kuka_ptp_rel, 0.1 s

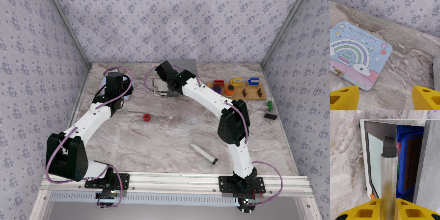R joints 44 121 115 -52 25 -56, 429 7 176, 63 2 -77, 77 3 63, 11. L joints -12 78 55 -10 -15 -25, 410 256 202, 84 8 -53, 23 -95 22, 50. Camera -167 13 906, 53 4 -85, 3 -100 -2

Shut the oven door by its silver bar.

R: PTP_REL {A1 -0.38, A2 1.24, A3 2.21, A4 -0.79, A5 -0.13, A6 -0.27}
R: GRIP(0.0)
L: GRIP(50.5)
